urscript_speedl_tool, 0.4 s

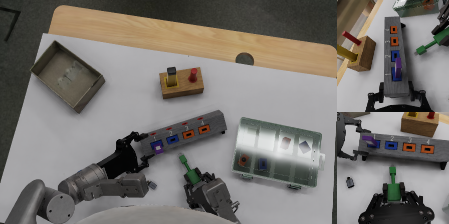R 61 910 72, -44 50 75, 86 0 51, 23. L -57 902 144, 68 50 53, 28 50 -82, 44. Camera 944, 0 97 25, 100 0 0

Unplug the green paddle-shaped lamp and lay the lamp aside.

speedl(in_tool([-0.022, 0.001, 0.012, 0.00, -0.01, 0.00]), a=5) # right
rq_move(255) # right
speedl(in_tool([0.000, 0.000, 0.000, 0.00, 0.00, 0.00]), a=5) # left
rq_move(255) # left
